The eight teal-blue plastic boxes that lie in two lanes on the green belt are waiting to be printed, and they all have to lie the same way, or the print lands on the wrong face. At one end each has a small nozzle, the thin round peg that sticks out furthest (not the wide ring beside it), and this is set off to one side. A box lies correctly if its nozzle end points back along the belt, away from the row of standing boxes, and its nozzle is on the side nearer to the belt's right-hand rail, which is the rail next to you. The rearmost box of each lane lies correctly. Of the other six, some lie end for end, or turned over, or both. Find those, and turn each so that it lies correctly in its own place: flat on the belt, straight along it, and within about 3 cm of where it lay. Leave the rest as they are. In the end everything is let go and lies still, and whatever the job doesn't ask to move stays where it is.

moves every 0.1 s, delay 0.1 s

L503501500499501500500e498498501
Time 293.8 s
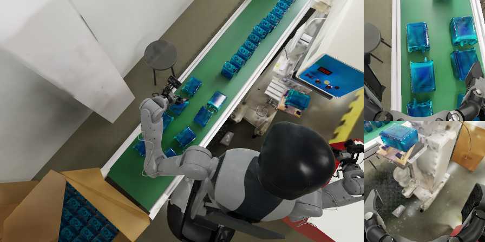C576 R715761292491531594600501509121e658785200 L504761364553557563578498437121e470768257

L510505501497503501500e494494505
L519511502493506503500e487487511
L526518501489509504500e482479517
L529525498486510507500e478473521
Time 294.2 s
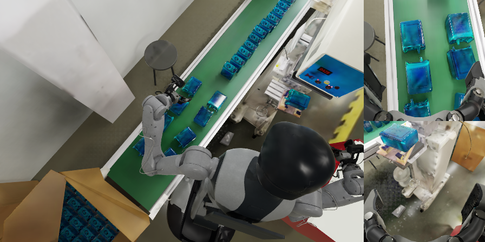C576 R715761292491531594600501509121e658785200 L509764364555562556574495433121e467764260

L527534493482510510500e477466524
L521542487479509512500e477460527
L510548482477507515500e479454527
L497552477476505519500e482450528
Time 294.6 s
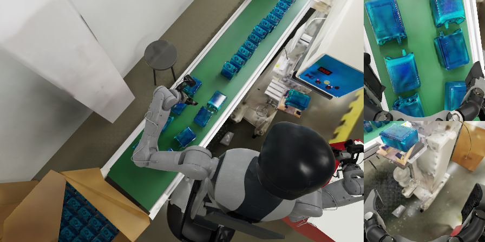C576 R715761292491531594600501509121e658785200 L519779359550581530566486427121e459750270

L481552473476501522500e486446527
L464548470476498524500e491445524
L450541469478495525500e495446522
L440531471481493525500e499449518
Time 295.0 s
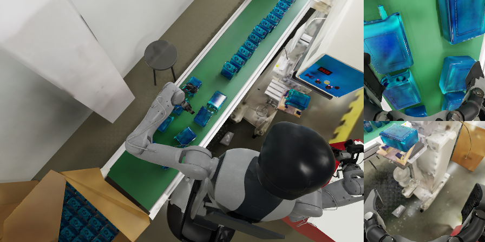C576 R715761292491531594600501509121e658785200 L509799347523597499572483432121e453729280

L436521472484492525500e503452515
L437511476488491523500e505458512
L445504480490492519500e506466509
L457499486493494515500e506475506
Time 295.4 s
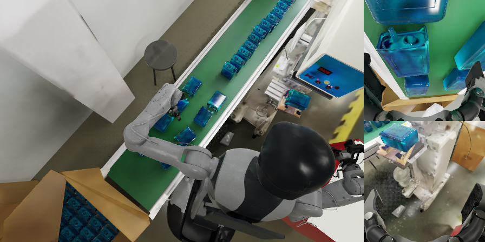C576 R715761292491531594600501509121e658785200 L483807336492598479583495444121e454711286

L473499491496496509500e504484504
L489500495499498504500e501493501
L497499499
hold
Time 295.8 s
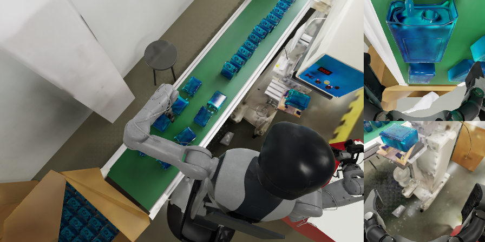C576 R715761292491531594600501509121e658785200 L474806332482595474586502448121e456705287

hold
hold
hold
L498515497504501497500
L496529493508501495500
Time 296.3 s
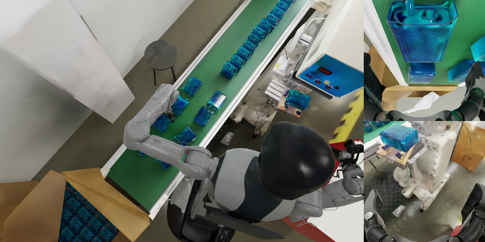C576 R715761292491531594600501509121e658785200 L474807333483596476585502448121e456704287

L492530488506501496500
L493526490504500497500
L495525493503500498500
L497520495502500499500
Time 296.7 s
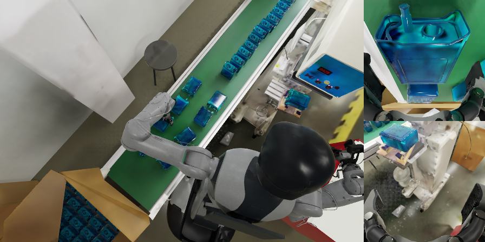C576 R715761292491531594600501509121e658785200 L472819331489598486585502447121e456700286

L498516495
L499509497500500499460
L500504499500500499460
L501502498499500499460
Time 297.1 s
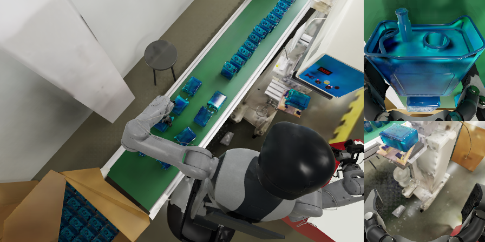C576 R715761292491531594600501509121e658785200 L472823330489599488585503448110e455703286

L501502498499500499460
L501502498500500500460
L501494497501499500490
L501486497502498499490
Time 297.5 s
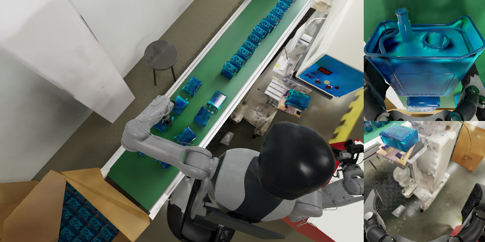C576 R715761292491531594600501509121e658785200 L472823330490599488585502448108e456701286

L499484498506495499460
L497487498510492499460
L496492495510490498460
L496495495510490497460
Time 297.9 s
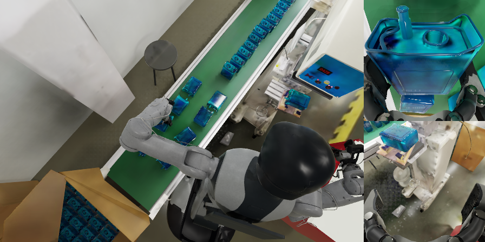C576 R715761292491531594600501509121e658785200 L472818330493600498590505457106e459690285

L497497495509489496490
L498499495507488496490
L498500497503469496490
L499500498501452495490
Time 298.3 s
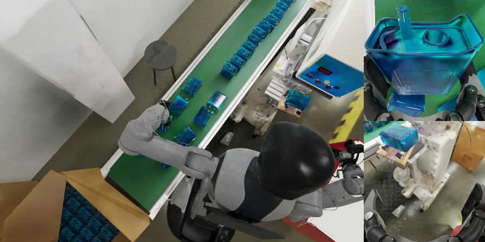C576 R715761292491531594600501509121e658785200 L471817329498600509598504479106e460684281

L502500501501448494490
L503500500500448494490
L503500501500448494490
L503501501500448494490
